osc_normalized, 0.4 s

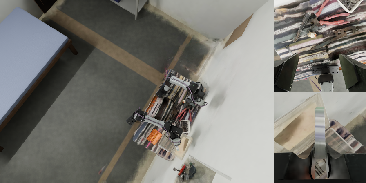R 453 -120 250, 82 -34 -46, -39 -92 -1, 18. L 276 274 316, 49 -1 -87, 0 -100 1, 87. Camera 112 -297 1806, -17 16 -97, 68 73 0

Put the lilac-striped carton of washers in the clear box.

[-0.114, 0.053, -0.354, 0.039, 0.098, -0.466, 1.00, 0.000, 0.000, 0.000, 0.000, 0.000, 0.000, -1.00]
